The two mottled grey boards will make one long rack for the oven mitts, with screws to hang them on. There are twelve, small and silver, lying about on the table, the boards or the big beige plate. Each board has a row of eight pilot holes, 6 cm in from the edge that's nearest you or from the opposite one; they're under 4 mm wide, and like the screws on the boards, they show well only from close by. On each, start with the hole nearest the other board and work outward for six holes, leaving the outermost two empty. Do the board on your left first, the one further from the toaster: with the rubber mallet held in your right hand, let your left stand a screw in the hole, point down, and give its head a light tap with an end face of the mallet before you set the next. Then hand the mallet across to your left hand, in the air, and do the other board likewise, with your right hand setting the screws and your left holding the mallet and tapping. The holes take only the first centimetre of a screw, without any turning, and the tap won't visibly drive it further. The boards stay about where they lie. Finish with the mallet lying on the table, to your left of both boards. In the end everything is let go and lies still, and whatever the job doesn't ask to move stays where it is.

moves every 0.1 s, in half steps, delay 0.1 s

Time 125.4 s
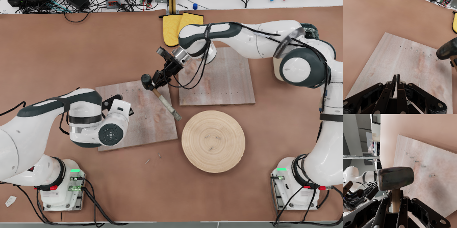C569 R468728368431545444536589527025e597637344 L434727340482589543583490555006e378592254

R496494498500508502490 L462504528438430473494
R496494502500508502490 L462508532438430467494
R500494502 L464518538440434457494
R502494502 L466528542440438451494
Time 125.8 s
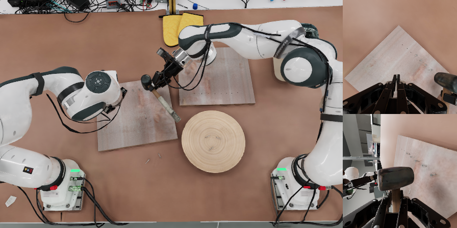C569 R468728368429544446536590526025e597636343 L431720352494598518554488583006e374590263

R502496502 L470544546445448443494
R504498502 L474556550447456440494
R504500502 L480570552455470442494
R504502502 L486582554459480444494
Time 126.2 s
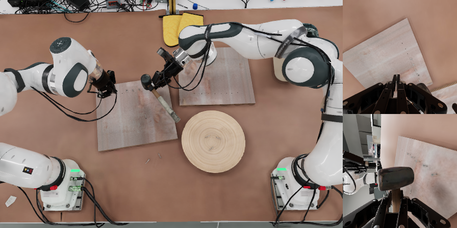C569 R468727368428545446536590526025e597635343 L427718365527596503525490596006e371589273

R502502502 L492590546464492452494
L498596536466502456494
L502596524470508464494
L502592518472512468494
